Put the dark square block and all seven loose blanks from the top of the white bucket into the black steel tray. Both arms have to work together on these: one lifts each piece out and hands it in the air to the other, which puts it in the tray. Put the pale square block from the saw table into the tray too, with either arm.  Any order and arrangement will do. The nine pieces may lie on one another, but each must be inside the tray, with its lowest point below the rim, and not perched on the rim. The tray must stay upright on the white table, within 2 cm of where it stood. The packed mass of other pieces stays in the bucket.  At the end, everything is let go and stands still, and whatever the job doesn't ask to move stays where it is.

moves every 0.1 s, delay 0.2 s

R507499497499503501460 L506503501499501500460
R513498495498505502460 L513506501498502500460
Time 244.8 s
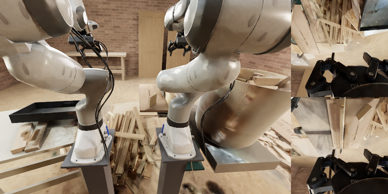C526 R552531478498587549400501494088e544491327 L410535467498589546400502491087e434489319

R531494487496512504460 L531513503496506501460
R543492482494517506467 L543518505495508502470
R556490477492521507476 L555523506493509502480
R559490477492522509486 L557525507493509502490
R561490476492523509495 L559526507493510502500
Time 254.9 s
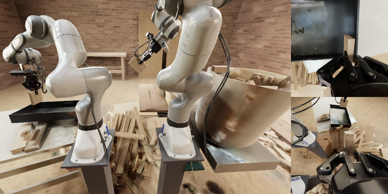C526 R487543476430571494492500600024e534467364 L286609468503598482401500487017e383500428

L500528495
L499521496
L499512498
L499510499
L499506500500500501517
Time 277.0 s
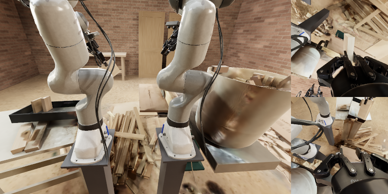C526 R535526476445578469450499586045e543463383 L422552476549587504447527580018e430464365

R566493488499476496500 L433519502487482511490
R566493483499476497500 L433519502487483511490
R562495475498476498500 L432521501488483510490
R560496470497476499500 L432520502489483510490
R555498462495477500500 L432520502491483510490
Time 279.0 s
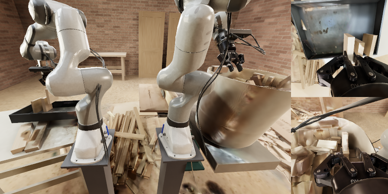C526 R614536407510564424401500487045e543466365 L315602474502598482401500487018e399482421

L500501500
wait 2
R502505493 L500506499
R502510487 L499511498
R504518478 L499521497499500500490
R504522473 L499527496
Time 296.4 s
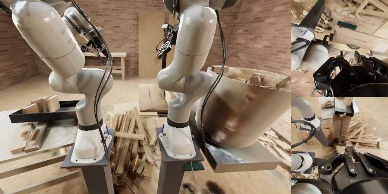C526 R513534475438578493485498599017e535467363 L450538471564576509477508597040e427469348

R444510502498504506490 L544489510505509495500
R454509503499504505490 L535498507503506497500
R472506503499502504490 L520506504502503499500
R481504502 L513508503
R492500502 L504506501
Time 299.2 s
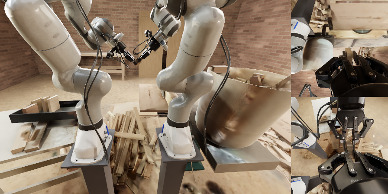C526 R485540476430571494491500600017e535467362 L482544477571570507493498600017e424466358

L500500500500500500483
L500500500500500500483
hold
R500499500500501501520
R501499500500501501520
R501499500500500500520
R501500500500500499511
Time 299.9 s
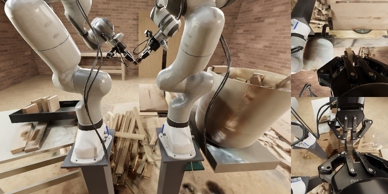C526 R484539476429570494492500600025e535467362 L482544477571570507493498600017e424466357

R506494502 L493498499
R512489502 L485496499
R528478502 L466495495499499501490
R538472502500500499500 L452495493497497502490
R553476501501499495532 L440505489492491505490
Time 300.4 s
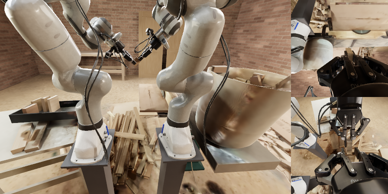C526 R489535476430571495492500600037e535467362 L476543477571570507491498600017e425466356

R561484500501498492532 L438514486487486508490
R568492499501499490529 L438522485485484510490
R570493499501499490520 L439523485485483510490
R571495499501498490511 L439524485485482510490
R570494499501498490500 L439524485484482510490
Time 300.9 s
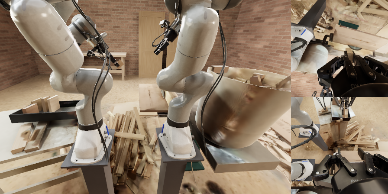C526 R521526476440580496491498600066e536467363 L444551471559580508465516592017e427467352

R571494497501498490500 L439524486485483510490
R570494495501498489500 L439523487485483510490
R570495491501499489500 L439524486486483510490
R570496489501499490500 L438523486487483510490
R569498484500498491500 L438524487488484509490
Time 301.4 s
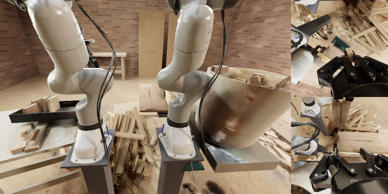C526 R557523474456590497488498599069e539465368 L412563463542591502433529569017e430465358

R568498482500498491500 L438523487489484509490
R567499479501498491500 L438524487490484509490
R566499476501499491500 L438524486491484510490
R565501473501499492500 L439524486492485509490
R564502472500498492500 L438523487492486509490
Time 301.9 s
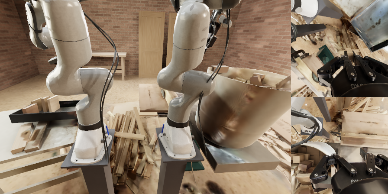C526 R592522463472596498485498599069e541464371 L380576456527596495412527538017e427463372

R563502469500499492500 L438523487493486509490
R562502467501499492500 L438523488494486509490
R562502465501499492500 L438524487495486509490
R562504465500499492500 L437524486494486509490
R561504466500498492500 L438523487494486509490
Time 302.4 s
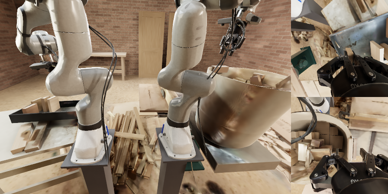C526 R625523447486599499483499598069e544464372 L348589449514598489402515510017e417465388

R561503466501498493500 L439523488494487509490
R557504466501499493500 L450527488495489507490
R553505469500499494500 L461532488496491506490
R538512480499499495500 L480536491499495503490
R526516486500500497500 L492537493
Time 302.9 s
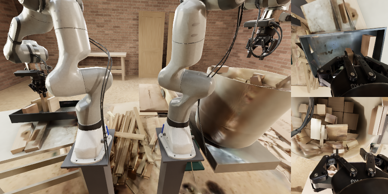C526 R652525431497600500481500598069e548464375 L322601442504598483401502489017e406470403

R511517494 L500527495
R504515497 L499516497
R501508500 L499504499
R501503500
R502499499
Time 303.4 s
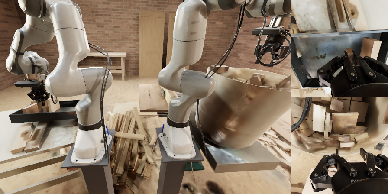C526 R661533426500600500480500598069e550464377 L318615439503598482401500486017e400475410

hold
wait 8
R500506500 L501507499
R499512500500499499500 L501515498
R499523500 L501527495
R499529500501499499500 L500533494
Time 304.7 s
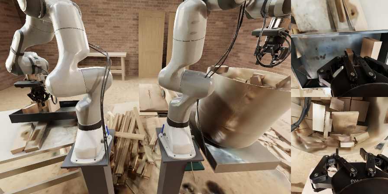C526 R661535426501600500480501598069e550464377 L319617439503598482401501486017e398477412

R500525499 L500529495
R500519499 L500522497
R500511500 L501512499
R500509501 L500509498
R501506500500500500460 L500505499500500500517
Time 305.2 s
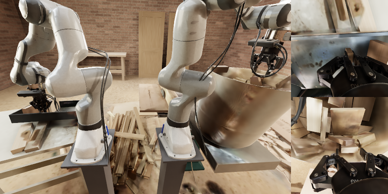C526 R661546426502600500479500598069e550464377 L319630436503598482401500486017e393482417

R500503500500500500460 L500503500500500500517
R500501500501500500460 L500500501500500500517
R499501500501500500460 L500500500500500500516
R499501500501500500460 L500500500500499500507
R499501500500500500460
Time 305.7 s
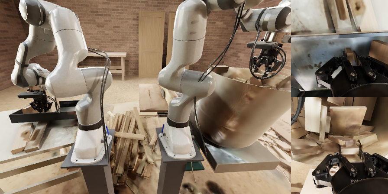C526 R662547426502600500479500598052e551464377 L319632436503598482401500486034e392483417

R499501501500500500460
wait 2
R499493500 L500493501
R499486500 L500487502
R499474500 L500473504
R499468499 L500464505
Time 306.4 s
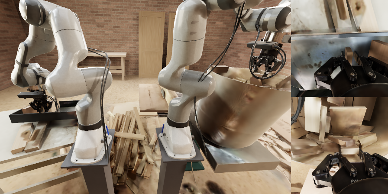C526 R661545426502600501479500598052e550464377 L319630437503598483401500485034e394481416

R498465500 L501452507
R497464501 L502445508500501500500
R481470511499501503490 L517447509502505498540
R466478520499501505490 L530454510504509496540
R451488530499501507490 L547466510507512494537
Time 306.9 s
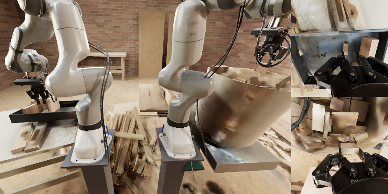C526 R659531427502600501479500598052e549464375 L319609441503599484401501487036e402473407

R446493532499502508490 L553471511508514494527
R442496533499502509490 L559473511509515493517
R444496534499501508490 L558473511509516493508
R444496533500501508490 L557473511509516492500
R443496533500502508490 L556473511510515492500
